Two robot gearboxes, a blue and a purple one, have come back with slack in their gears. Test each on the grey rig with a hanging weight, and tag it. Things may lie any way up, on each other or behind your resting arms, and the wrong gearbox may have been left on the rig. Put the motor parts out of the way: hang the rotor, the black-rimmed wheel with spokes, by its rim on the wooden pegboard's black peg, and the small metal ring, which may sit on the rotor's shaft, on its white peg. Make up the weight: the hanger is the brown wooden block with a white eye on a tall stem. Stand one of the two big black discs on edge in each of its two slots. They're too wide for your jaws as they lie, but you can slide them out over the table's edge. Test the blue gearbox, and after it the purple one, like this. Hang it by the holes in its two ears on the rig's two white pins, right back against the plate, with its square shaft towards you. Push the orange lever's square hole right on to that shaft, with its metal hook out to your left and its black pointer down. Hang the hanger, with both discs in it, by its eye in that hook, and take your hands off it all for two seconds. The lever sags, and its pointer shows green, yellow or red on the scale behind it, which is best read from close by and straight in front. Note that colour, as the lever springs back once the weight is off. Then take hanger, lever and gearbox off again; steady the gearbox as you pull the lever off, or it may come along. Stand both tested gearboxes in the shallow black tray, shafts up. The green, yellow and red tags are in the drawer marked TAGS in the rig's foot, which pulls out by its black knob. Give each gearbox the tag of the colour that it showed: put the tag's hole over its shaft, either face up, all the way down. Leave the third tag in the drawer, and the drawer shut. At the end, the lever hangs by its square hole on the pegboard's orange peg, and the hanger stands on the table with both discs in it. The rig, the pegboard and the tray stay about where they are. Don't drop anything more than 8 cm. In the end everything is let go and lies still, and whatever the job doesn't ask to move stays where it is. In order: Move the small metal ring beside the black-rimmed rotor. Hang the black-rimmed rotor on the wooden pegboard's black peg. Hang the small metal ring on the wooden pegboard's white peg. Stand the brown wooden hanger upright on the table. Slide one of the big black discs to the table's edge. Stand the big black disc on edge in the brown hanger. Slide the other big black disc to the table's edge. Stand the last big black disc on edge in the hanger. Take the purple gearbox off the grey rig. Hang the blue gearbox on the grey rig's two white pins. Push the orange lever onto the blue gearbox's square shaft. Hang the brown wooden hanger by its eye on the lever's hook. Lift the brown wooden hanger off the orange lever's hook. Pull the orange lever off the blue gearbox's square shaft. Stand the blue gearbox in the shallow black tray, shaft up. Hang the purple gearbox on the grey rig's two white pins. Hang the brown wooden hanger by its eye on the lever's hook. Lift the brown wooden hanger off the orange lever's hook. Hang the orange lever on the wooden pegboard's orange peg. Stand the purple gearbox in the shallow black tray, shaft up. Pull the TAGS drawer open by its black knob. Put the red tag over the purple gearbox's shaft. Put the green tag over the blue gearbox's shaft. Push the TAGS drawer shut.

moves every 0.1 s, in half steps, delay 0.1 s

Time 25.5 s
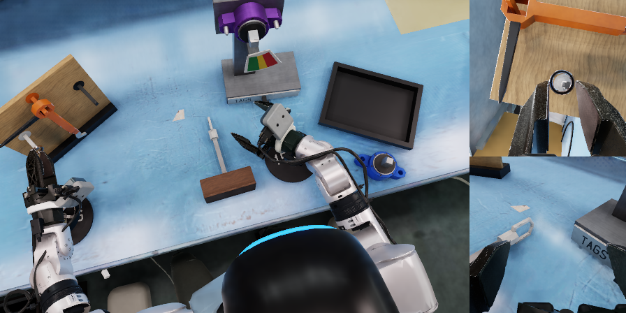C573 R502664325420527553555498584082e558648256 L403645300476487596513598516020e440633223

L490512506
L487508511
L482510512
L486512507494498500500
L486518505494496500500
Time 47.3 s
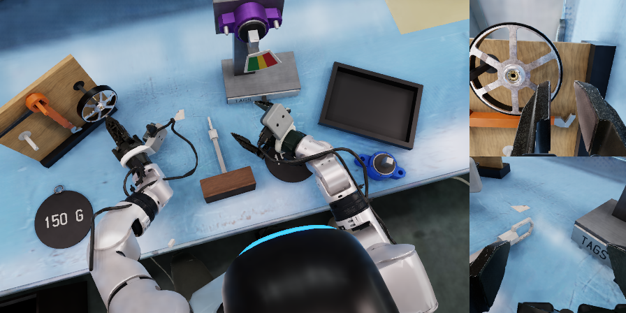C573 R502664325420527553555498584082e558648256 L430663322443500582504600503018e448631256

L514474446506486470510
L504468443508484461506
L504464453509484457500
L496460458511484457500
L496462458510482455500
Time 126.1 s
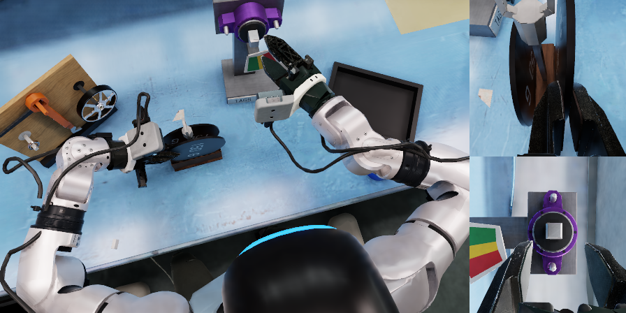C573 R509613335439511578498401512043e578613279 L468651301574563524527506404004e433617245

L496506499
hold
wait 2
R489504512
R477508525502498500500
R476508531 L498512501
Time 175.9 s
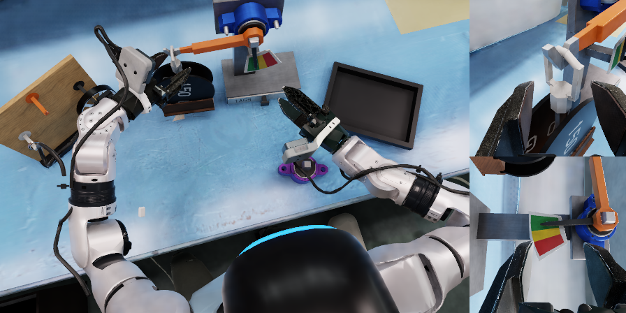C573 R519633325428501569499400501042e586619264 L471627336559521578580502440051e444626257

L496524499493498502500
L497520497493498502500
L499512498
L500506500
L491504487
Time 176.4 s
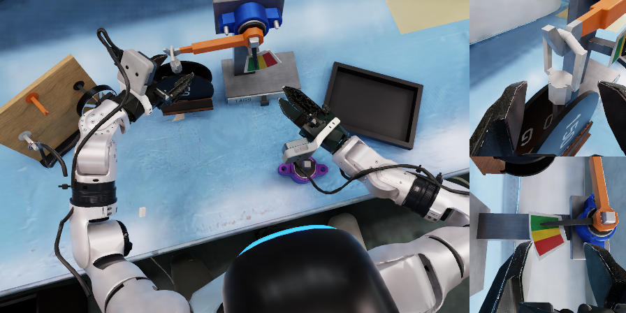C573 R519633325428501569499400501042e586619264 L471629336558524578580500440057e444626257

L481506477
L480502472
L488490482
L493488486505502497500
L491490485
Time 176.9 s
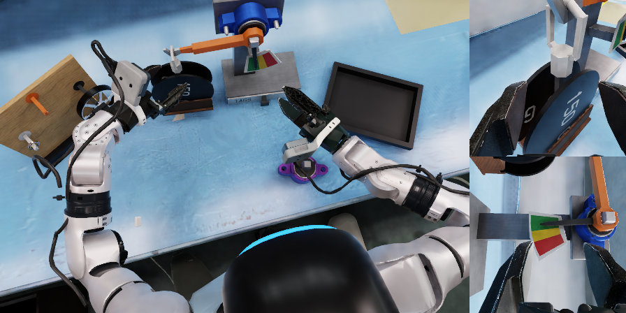C573 R519633325428501569499400501042e586619264 L468632332557526578581500441057e442627253

L489492485
L489490485
L489492487
L489492487
L492492490
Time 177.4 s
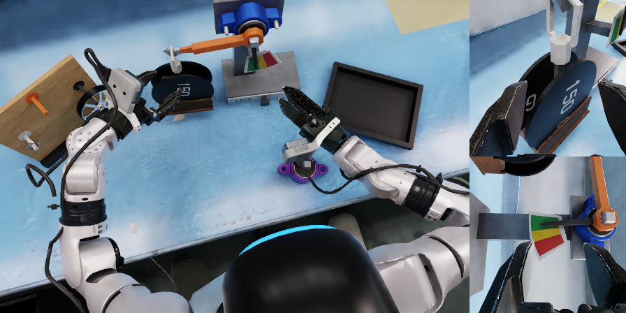C573 R519633325428501569499400501042e586619264 L465632329557526578580500441057e441628250

L496490493
L499490496
L499490498
L499492498
L498492500
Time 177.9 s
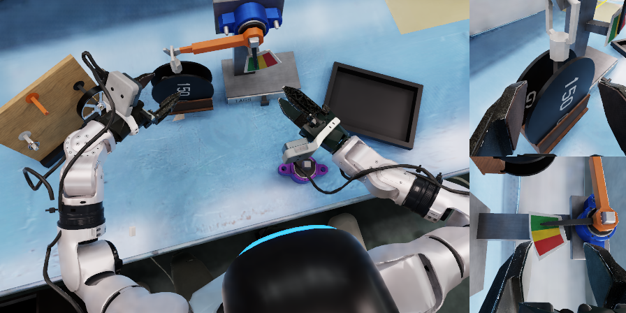C573 R519633325428501569499400501042e586619264 L465632328558525578580500440057e440628249

L498494500
L498496500
hold
hold
hold
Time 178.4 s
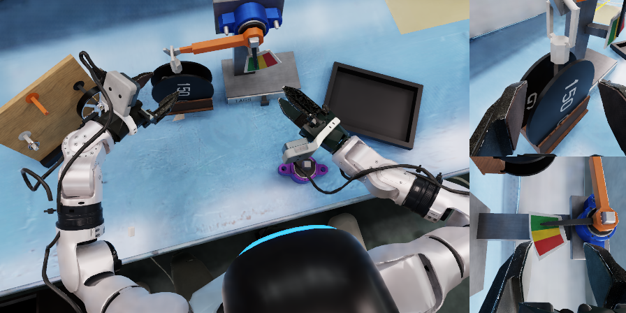C573 R519633325428501569499400501042e586619264 L465631328558524578580500440057e440628249

hold
hold
hold
hold
hold
hold
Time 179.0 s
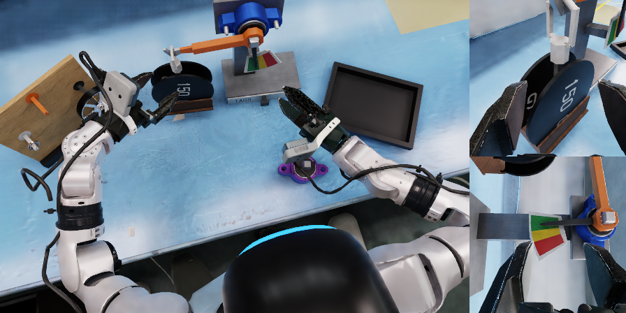C573 R519633325428501569499400501042e586619264 L465631328558524578580500440057e440628249

hold
hold
hold
hold
hold
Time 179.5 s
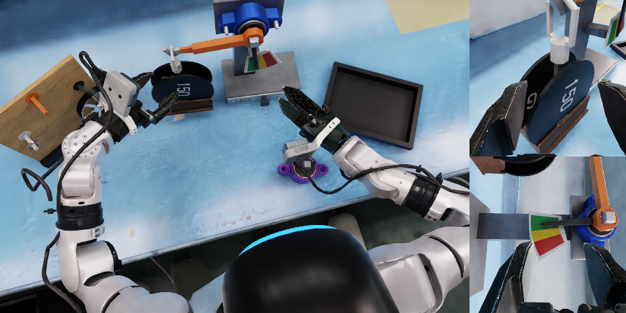C573 R519633325428501569499400501042e586619264 L465631328558524578580500440057e440628249

hold
hold
hold
hold
hold
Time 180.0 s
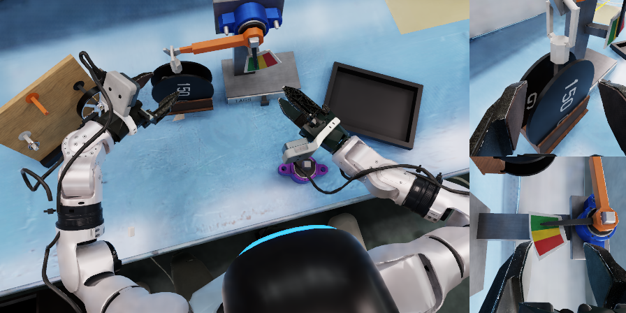C573 R519633325428501569499400501042e586619264 L465631328558524578580500440057e440628249

hold
hold
hold
hold
hold
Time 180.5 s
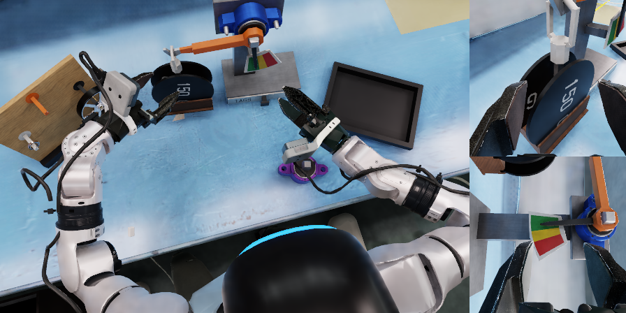C573 R519633325428501569499400501042e586619264 L465631328558524578580500440057e440628249

L514494518499502498500
L526486536
L528496536
L522514528
L515518520
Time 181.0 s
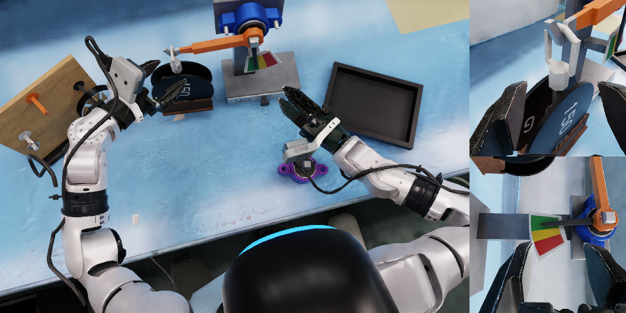C573 R519633325428501569499400501042e586619264 L468629333560522577579499439057e442626254

L514512518
L511508513
L510506511
L507502506
L507502504
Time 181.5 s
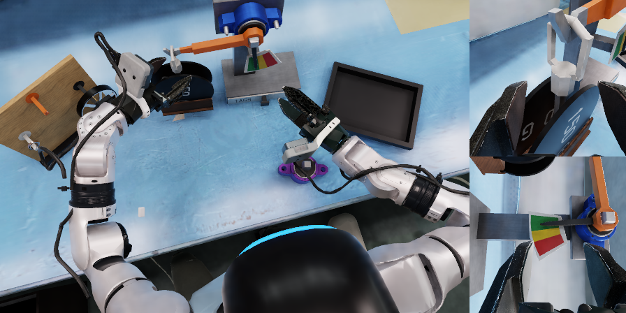C573 R519633325428501569499400501042e586619264 L470631335559524577580498440057e444626256

L505500503500502500460
L505500503500502500460
L505500503500502502460
L506500501500500502476
L504502501500500502483
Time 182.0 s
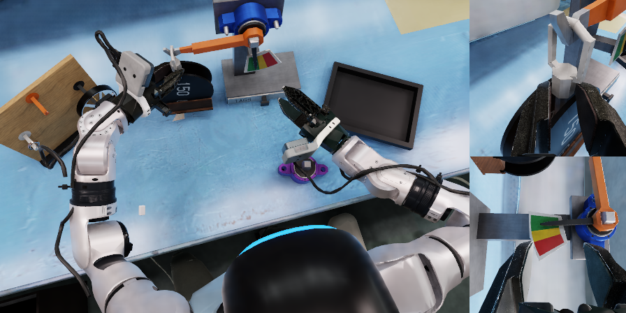C573 R519633325428501569499400501042e586619264 L470631336559523577580498440018e444626257

L504502499500502500483
L504502499500502500483
L503488505
L502474509501502502490
L498468508
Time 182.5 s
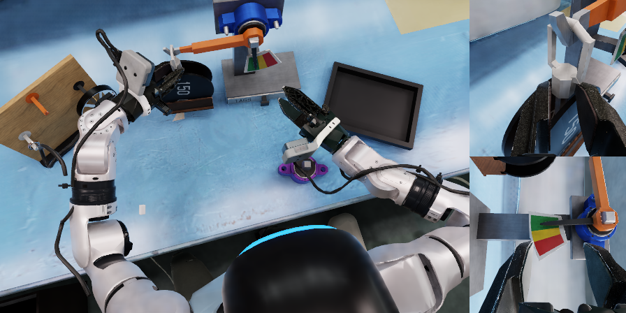C573 R519633325428501569499400501042e586619264 L470630336558525577580499440018e444626257

L497462505
L485462500506502500490
L473464499507502498490
L451470498507500498490
L436470498509498496490
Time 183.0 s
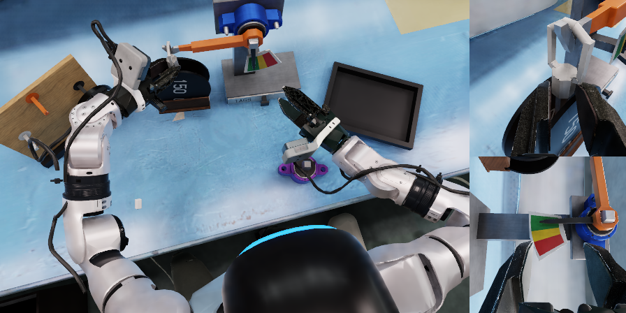C573 R519633325428501569499400501042e586619264 L469628336561528574578498437018e444623259

L447502513509486498490
L476530523508480500490
L508530525511486499490
L507522520512488501490
L500514516512490501490
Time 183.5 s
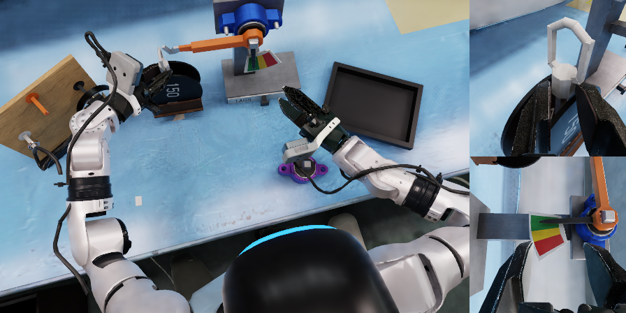C573 R519633325428501569499400501042e586619264 L464636338554528579583497444018e444625258

L500510515510492501490
L501506513510494501490
L499496510510496501490
L496492507510498501490
L494492507510500501490
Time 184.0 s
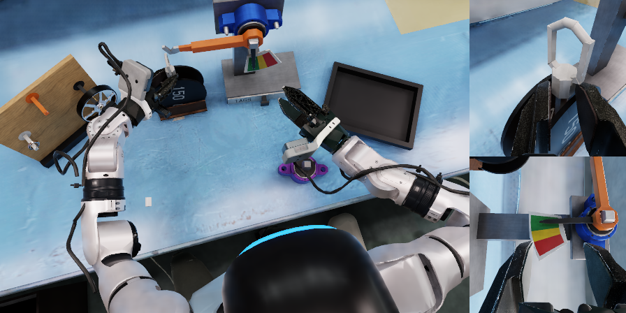C573 R519633325428501569499400501042e586619264 L465643340550528582585498448018e447629258

L497494505508500500490
L497496505508500500490
L497500503506500500490
L497502503
L498502501
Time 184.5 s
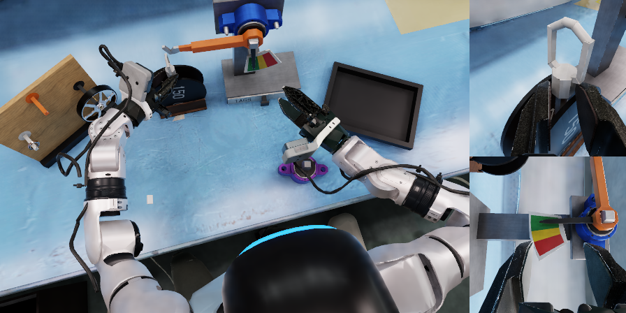C573 R519633325428501569499400501042e586619264 L465643341551525582585499448018e448629258

L496502501
L496502501
L496502501
L496502501
hold
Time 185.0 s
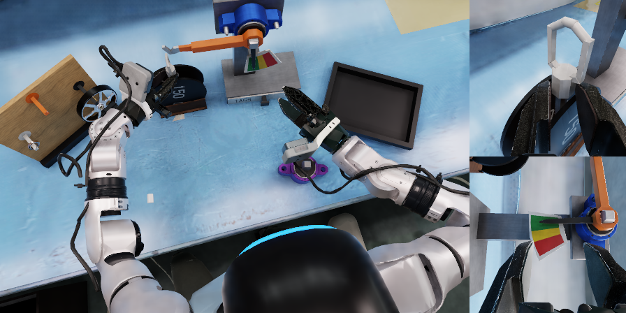C573 R519633325428501569499400501042e586619264 L465643341551524583585499447018e448629258

L496502501
hold
hold
hold
L498500500500498502525
L498500500500498502525
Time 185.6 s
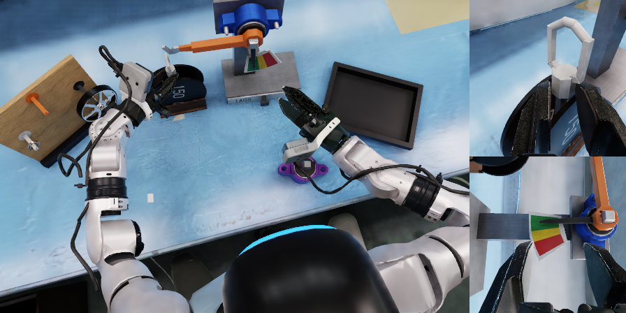C573 R519633325428501569499400501042e586619264 L465643341551523583585500448020e448629258

L500500498500500500519
L503498497
L502496499
L500496498
hold
